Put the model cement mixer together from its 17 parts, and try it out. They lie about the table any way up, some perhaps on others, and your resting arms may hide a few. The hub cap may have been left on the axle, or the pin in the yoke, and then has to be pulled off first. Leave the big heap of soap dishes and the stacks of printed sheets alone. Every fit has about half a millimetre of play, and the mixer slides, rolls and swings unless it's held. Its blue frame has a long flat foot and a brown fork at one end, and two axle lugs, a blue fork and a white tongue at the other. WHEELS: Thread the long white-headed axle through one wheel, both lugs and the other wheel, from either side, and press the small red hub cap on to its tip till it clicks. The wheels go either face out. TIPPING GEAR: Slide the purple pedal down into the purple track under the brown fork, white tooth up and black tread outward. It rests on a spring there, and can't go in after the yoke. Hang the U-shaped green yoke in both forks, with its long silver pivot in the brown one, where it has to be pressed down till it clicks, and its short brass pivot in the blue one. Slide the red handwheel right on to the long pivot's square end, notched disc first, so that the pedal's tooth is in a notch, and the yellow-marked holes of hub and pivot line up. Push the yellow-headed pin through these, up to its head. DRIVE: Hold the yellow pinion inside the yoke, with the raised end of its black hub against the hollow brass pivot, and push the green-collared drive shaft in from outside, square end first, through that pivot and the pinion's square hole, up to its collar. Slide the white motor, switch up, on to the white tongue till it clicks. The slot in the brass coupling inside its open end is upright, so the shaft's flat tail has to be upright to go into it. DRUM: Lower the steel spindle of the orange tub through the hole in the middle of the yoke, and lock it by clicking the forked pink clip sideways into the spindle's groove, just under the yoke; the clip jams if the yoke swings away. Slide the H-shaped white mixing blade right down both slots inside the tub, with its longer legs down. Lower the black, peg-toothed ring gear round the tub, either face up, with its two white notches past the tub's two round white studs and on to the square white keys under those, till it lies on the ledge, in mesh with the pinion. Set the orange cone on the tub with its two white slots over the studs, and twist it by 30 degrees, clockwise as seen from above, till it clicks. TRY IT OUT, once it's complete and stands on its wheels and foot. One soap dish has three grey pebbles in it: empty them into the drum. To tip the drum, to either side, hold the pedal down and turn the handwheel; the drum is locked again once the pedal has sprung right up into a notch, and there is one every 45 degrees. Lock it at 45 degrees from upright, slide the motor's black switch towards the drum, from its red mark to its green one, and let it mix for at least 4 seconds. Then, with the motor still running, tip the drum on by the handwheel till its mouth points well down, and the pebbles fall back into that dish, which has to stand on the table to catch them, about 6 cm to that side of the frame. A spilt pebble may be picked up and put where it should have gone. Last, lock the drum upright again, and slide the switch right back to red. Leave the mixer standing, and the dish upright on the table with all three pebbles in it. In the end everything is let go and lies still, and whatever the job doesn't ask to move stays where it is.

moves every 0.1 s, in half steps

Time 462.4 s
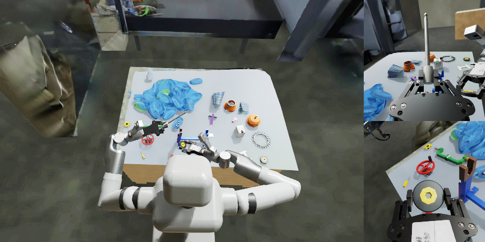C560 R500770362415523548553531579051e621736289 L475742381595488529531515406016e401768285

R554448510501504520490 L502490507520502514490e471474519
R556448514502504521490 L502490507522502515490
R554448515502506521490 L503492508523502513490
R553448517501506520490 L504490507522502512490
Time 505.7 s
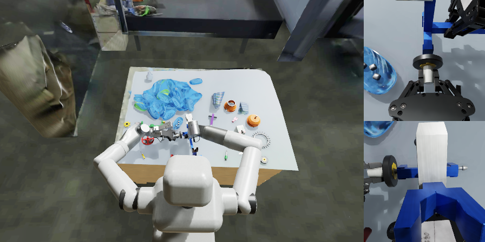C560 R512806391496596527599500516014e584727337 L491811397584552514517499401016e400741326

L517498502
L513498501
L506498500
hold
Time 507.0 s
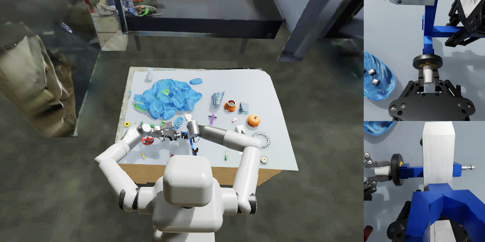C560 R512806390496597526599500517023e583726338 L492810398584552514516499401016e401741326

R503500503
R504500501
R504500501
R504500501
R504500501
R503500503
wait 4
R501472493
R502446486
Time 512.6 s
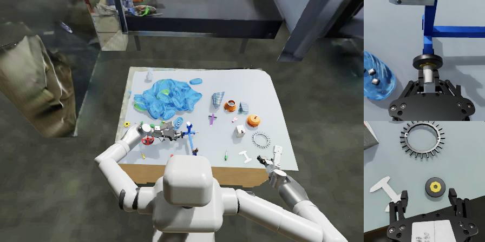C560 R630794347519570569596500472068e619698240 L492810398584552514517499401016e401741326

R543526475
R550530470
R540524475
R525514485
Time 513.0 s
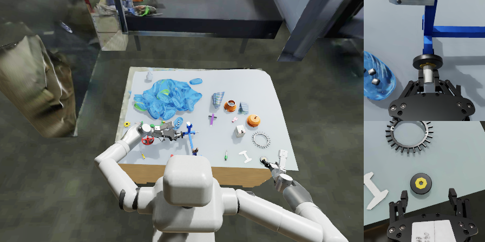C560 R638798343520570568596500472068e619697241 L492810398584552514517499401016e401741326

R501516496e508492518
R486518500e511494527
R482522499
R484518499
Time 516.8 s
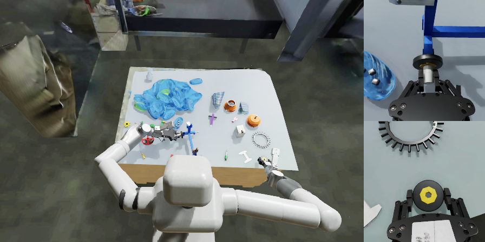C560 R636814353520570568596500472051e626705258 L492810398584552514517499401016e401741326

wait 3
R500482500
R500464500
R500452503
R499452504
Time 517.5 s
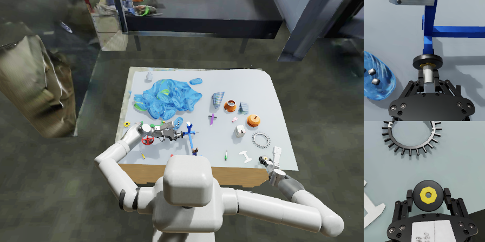C560 R636809352520571568596500472051e625703255 L492810398584552514517499401016e401741326

R500470503
R500486503
hold
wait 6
R488486519504498484490
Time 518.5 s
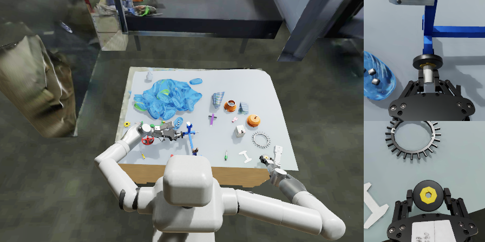C560 R637805353522570568596498472051e625702253 L492810398584552514517499401016e401741326

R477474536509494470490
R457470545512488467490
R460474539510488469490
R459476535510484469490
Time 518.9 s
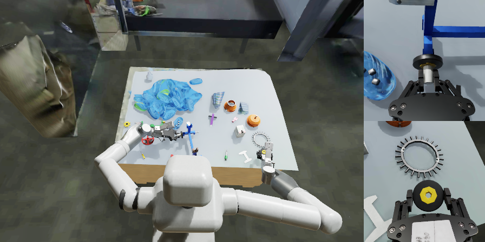C560 R631798361532557576594476478051e626704257 L492810398584552514517499401016e401741326

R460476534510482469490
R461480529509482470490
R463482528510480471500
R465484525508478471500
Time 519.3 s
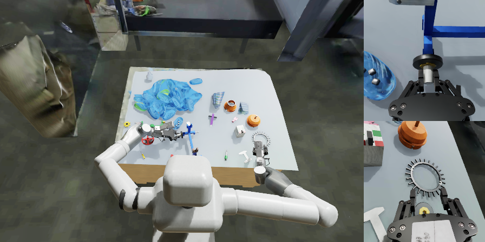C560 R624792368533543584589456488041e627707262 L492810398584552514517499401016e401741326

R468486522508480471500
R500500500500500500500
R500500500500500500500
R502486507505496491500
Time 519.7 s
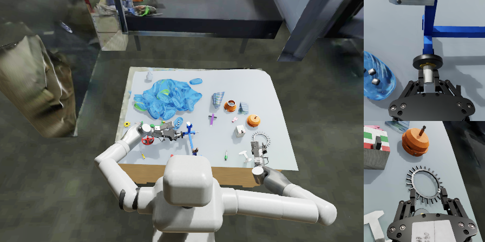C560 R622790370531538587586449491041e627708263 L492810398584552514517499401016e401741326

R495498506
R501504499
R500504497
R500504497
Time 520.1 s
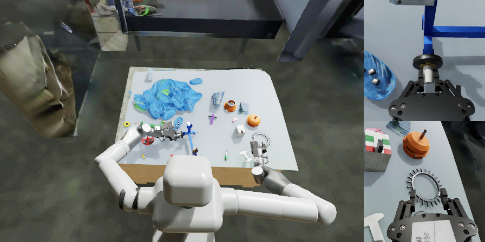C560 R622790370531537588585449491041e627708263 L492810398584552514517499401016e401741326

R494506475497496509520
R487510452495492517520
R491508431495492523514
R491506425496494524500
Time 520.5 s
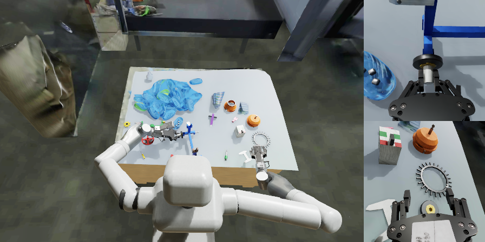C560 R619791361521542589592460497060e625703256 L492810398584552514517499401016e401741326

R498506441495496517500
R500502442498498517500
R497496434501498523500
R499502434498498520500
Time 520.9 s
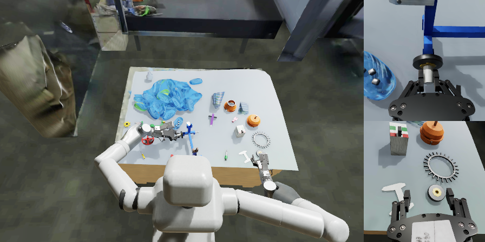C560 R618791349512545589597474501060e622695249 L492810398584552514517499401016e401741326

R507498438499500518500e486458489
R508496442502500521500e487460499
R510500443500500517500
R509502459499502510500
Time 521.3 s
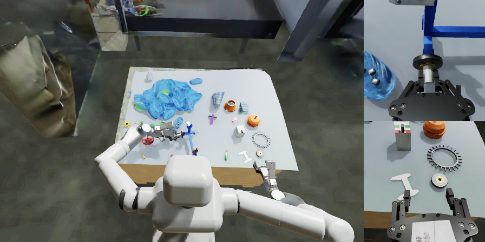C560 R618789339505544590599487501060e620689247 L492810398584552514517499401016e401741326

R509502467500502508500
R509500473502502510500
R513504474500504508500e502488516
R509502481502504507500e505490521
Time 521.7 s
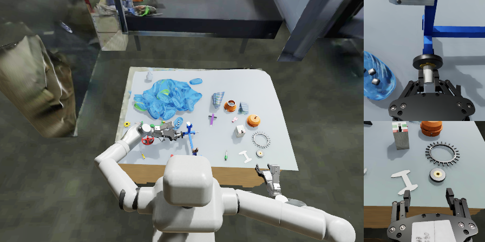C560 R620789334504543590600493498060e619687248 L492810398584552514517499401016e401741326

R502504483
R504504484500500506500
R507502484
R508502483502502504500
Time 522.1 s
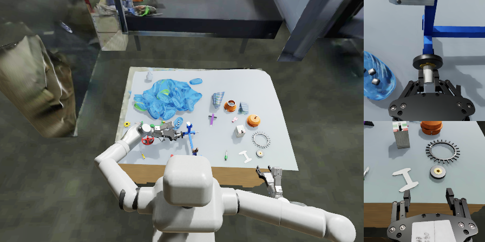C560 R621789332503542591600497498060e619686249 L492810398584552514517499401016e401741326

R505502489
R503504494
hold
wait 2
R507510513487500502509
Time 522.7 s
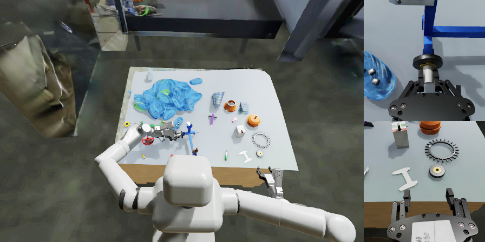C560 R621790331503544590600498497061e619686249 L492810398584552514517499401016e401741326

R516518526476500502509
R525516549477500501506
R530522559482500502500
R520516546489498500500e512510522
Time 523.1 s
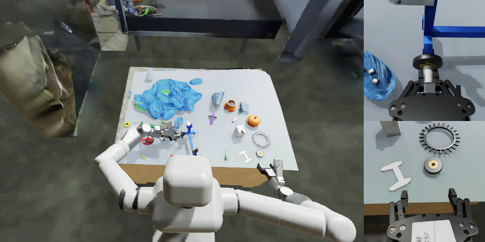C560 R626795339503557582600499497068e620686250 L492810398584552514517499401016e401741326

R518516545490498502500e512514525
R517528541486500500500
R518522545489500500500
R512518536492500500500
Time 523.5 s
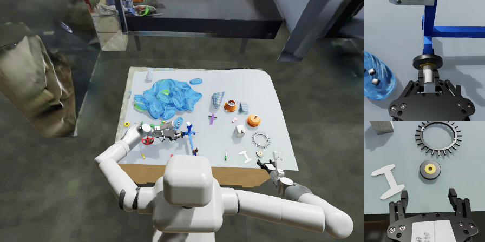C560 R629800346502565576600500497068e622690254 L492810398584552514517499401016e401741326

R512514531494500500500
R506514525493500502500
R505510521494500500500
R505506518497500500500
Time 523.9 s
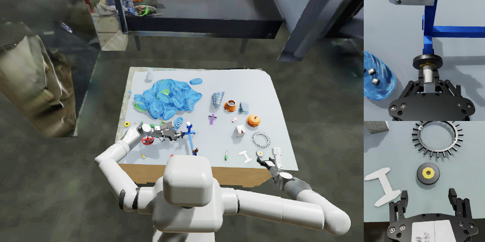C560 R631803350502568573600500497068e624693256 L492810398584552514517499401016e401741326

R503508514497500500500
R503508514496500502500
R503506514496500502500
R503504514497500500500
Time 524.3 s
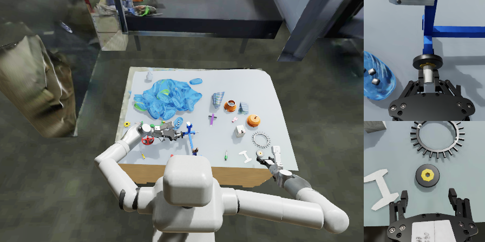C560 R631804352501570571600501497068e624695258 L492810398584552514517499401016e401741326

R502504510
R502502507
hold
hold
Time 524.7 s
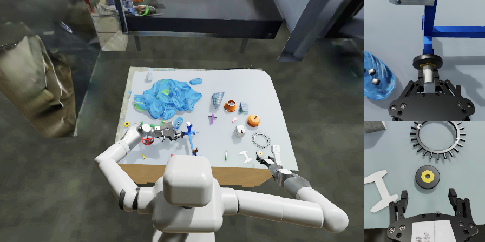C560 R631805353501571571600501497068e625696259 L492810398584552514517499401016e401741326

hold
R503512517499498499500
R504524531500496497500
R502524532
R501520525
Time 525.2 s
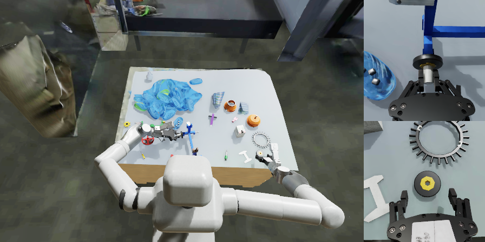C560 R632809358501571571600500499068e626701262 L492810398584552514517499401016e401741326

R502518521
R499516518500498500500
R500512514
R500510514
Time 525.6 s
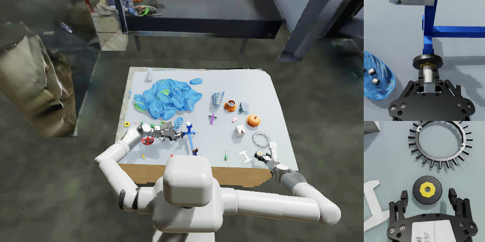C560 R632812361501571571600500499068e627704264 L492810398584552514517499401016e401741326

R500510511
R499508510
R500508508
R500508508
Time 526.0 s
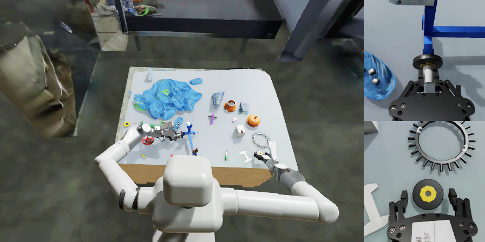C560 R632814363500571571600500500068e627706265 L492810398584552514517499401016e401741326

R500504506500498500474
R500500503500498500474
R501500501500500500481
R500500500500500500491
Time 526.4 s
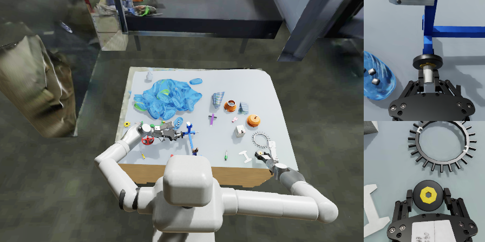C560 R632814364500571571600500500051e627706266 L492810398584552514517499401016e401741326

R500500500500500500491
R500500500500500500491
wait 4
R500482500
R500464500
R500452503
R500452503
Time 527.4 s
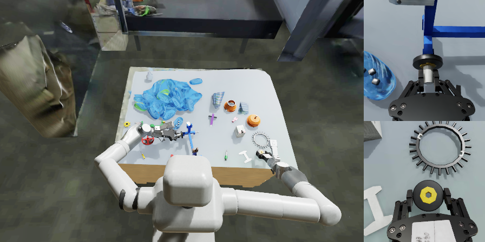C560 R632808364500571570600500500051e627703263 L492810398584552514517499401016e401741326

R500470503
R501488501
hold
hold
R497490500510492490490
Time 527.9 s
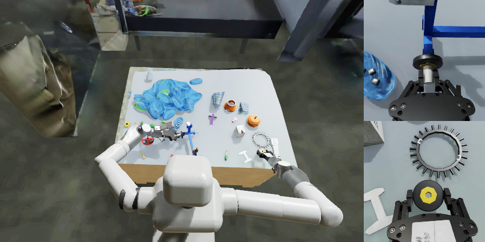C560 R632805364500570572600498501051e626702262 L492810398584552514517499401016e401741326

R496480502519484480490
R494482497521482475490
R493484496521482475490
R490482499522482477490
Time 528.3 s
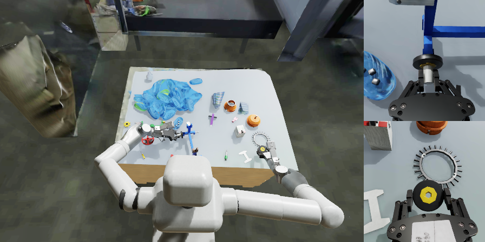C560 R631800366501557582597479513051e626701262 L492810398584552514517499401016e401741326

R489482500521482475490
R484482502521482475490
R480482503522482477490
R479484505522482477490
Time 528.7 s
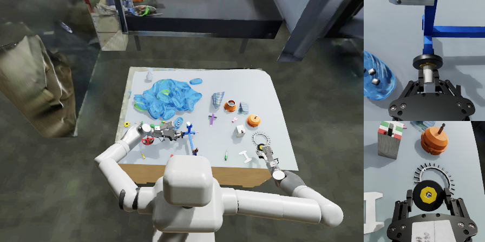C560 R628795367499542591589459520052e627702263 L492810398584552514517499401016e401741326

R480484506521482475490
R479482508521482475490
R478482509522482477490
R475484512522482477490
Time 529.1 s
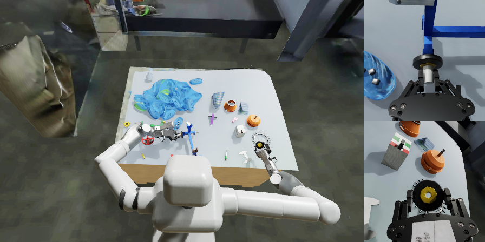C560 R623790369493527596577440523052e627705265 L492810398584552514517499401016e401741326

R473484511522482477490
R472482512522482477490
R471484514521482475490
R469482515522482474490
